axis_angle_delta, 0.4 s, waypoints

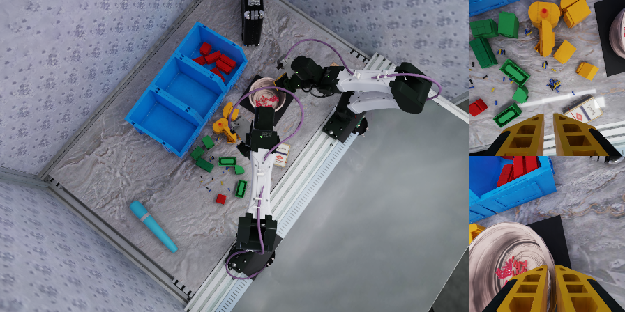R 273 -238 65, 67 18 -72, -7 -95 -31, 6. L 198 44 168, 24 -4 -97, -18 -98 0, 8. Camera 87 285 1290, 11 -16 -98, -79 -61 1

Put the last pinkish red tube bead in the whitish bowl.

right position: 0.0 0.0 0.0; gripper: 0.2
left position: -0.8 5.0 1.6; rotation: -0.07 -0.72 0.69 4.8; gripper: 0.8
